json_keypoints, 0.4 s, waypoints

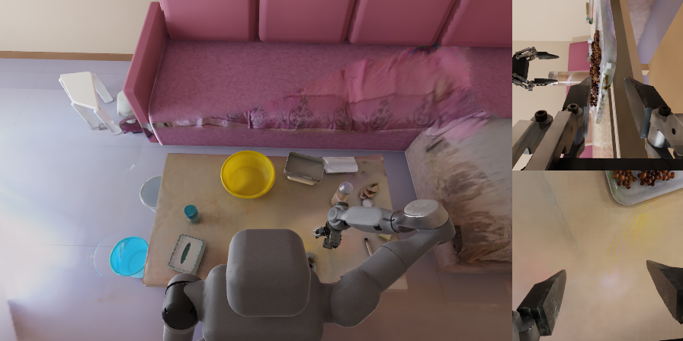R 333 -309 114, 0 0 -100, 16 99 0, 73. L 76 -110 7, 59 -81 -7, -4 5 -100, 30. Camera -83 28 1523, 49 0 -87, 2 -100 1
{"right": {"points": [332.9, -309.0, 233.6, 325.7, -354.5, 113.4, 340.3, -262.8, 113.7]}, "left": {"points": [5.6, -13.2, 14.5, 75.1, -108.7, -18.5, 77.3, -111.2, 31.8]}}

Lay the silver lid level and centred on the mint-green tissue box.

{"right": {"points": [333.0, -309.4, 233.1, 326.1, -354.4, 113.0, 340.5, -263.8, 113.2]}, "left": {"points": [10.9, -53.0, 3.7, 90.9, -142.5, -18.9, 91.1, -142.3, 26.5]}}
